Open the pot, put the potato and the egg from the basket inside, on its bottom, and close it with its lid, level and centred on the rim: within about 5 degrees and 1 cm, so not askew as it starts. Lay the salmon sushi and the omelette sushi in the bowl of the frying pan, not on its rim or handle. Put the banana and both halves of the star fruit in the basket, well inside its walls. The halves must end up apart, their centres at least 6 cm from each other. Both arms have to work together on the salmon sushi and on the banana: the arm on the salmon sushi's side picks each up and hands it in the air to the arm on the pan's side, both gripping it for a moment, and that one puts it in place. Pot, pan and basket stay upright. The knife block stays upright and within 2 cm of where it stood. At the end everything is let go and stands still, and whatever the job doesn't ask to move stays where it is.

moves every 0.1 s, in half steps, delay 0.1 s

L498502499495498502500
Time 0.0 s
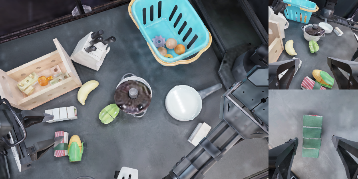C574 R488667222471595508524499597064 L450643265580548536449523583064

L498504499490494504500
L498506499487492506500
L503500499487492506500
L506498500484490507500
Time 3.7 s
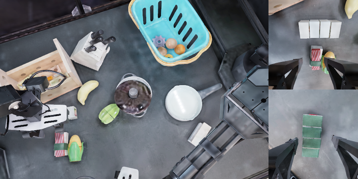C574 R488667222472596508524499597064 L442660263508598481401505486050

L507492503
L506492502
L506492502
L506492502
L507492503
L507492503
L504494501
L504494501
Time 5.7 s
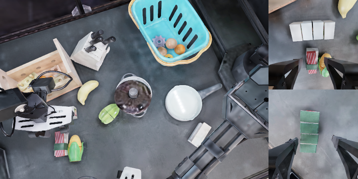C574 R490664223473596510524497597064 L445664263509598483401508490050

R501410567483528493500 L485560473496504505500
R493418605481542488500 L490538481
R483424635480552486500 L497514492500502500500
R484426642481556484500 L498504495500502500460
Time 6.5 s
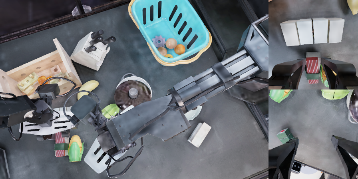C574 R490641258493600500568505573061 L445671261509598483401507491035

R494432635487554480500 L494504493499504502466
R492432624488550480500 L493482497
R488432616491548484500 L493460502
R490448586494536487500 L495442507503512499490
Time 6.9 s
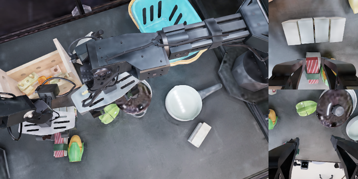C574 R489630284507600494589497545060 L445669261507598482400506492035

R487468566496526490500 L497436512506520496490
R493486534496514494500 L499446513513548494490
R500492511497506497500 L499458508520574493490
R500494504 L503468503524594494490
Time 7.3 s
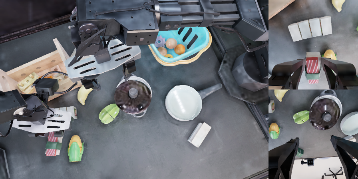C574 R488627291510599492593493536060 L444660262506599485401508512035

R499496502 L506472500525604497490
R499496502 L509476499523610501490
R497496501 L507478498524610505490
R497496501 L506478500522608509490
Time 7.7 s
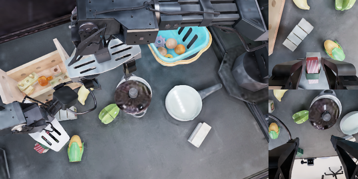C574 R488627291511599491593493536060 L444656262500600497429502570035

R499496502 L506478500521608513490
R497496501 L508478501519608516490
R497496501 L508476501518608520490
R497496503 L508476501516608526490
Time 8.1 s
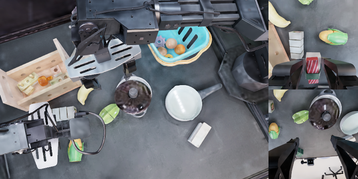C574 R488627291511599491593493535060 L445653261494599511489488599035

R497496501 L511476500515606527490
R497496503 L517476505513606531490
R497496503 L527476508512604535490
R497496503 L545478518511596539490
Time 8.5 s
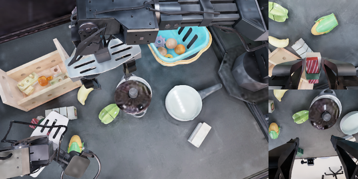C574 R488626291511599491593493535060 L447650261488596526556485582035

R497496503 L563476525510590540490
R497498503 L595476538507568531490
R497496503 L619476547506548524490
L632480557504524512490
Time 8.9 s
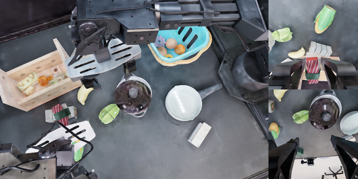C574 R488626291511599491593493535060 L459646266484591538591498542035

R497496501 L637480563502508505490
R497498503 L626482561
R497498503 L616482555
L584482542
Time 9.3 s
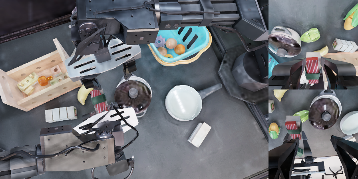C574 R488626291511599491593493535060 L485643277483590540593502536035

L558480532500500496490
L528486517
L510492506501502498490
L503494499
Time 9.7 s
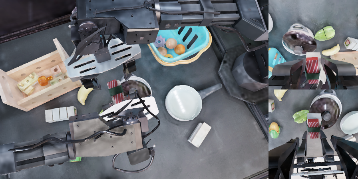C574 R488626291510599491593493535060 L492642281483590540593501536035

L502490501
L502490501
L502490501
L503490499
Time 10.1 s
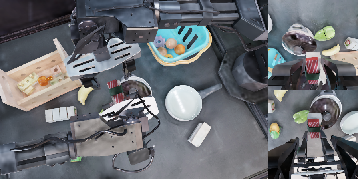C574 R488626292510599491594493535060 L492643281483590540593501536035

L500490500
L502490501
L503492499
L502490501
L502490501
L502490501
L502492501
L502492501
L502492501
L502490501
L500492500
L500494500
L500492500
L500494500
L501494498
L500494500
L500494500
L500492500
L500496500
L501494498
R502518501503500503500 L500494500
R503536499505502504500 L500494500
R506554496508502507500 L500492500
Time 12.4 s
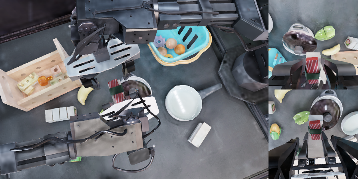C574 R487628292510599491594494534060 L492642281483590540593501536035

R510562497510504508500 L500494500
R514558491510502508500 L498496499
R517550490508500507500 L501492498
R512526492504498506500 L501494498
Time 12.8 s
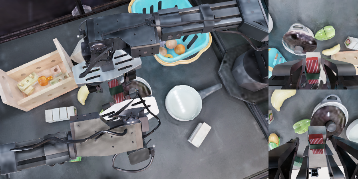C574 R488640292506600496595495530060 L492642281483590540593501535035

R504506495 L499494497
R504496500502500501460 L500494500
R505496498502500501460 L500494500
R503494497500498500460 L500494500
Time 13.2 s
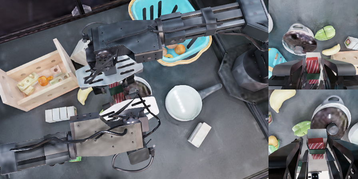C574 R488642292505600498595496530042 L492642281483590540593502536035

R505494493499498502463 L500494500
R504494495499498502463 L502494501
R503494493499498502463 L500494500
R502494494 L500494500
R504494495 L501496498
R503496493 L501494498
R503496493 L500494500
R503494493 L500494500
R504496495 L500494500
R504494495 L500494500
R504496495 L500494500
R505496493 L500494500
R503494493 L500494500
R503494493 L500494500
R503496493 L501494498
R502494494 L503494499
R504496495 L500494500
R502492494 L500494500
R505496493 L502494501
R503496493 L500494500
R503494493 L500494500
R504496495 L500496500
R504496495 L500494500
R502494494 L500494500
R503494493 L501494498
R503496493 L500494500
R503492493 L501494498
R504496495 L500496500
R504496495 L502494501
R502494494 L500496500
R503494493 L500494500500500500526
R503494493 L500494500500500500526
